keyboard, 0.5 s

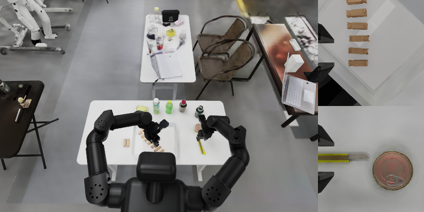R 329 1308 537, 0 100 0, 99 0 15, 43. L -29 1221 468, 6 100 -6, 68 -8 -73, 34. Camera 1378, 0 84 54, 100 0 0

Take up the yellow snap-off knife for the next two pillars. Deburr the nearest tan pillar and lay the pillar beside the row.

R> f11 s1 x1 L> d31 f41 s7 k2 l2 x1
